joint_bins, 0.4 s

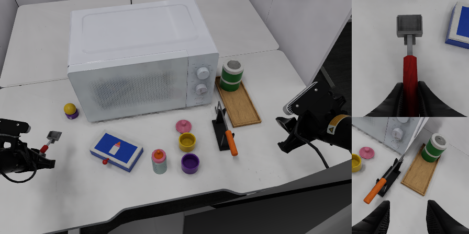R joints 15 27 -46 -6 62 -17, 170 -285 303, 75 13 -65, 40 -87 30, 37. L joints 20 73 -35 -35 38 68, 273 333 143, 50 -18 -85, -36 -93 -1, 14. Camera -142 37 796, 58 -12 -80, -19 -98 0

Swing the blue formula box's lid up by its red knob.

153 164 107 121 125 113 93 140 126 127 129 131 128 0
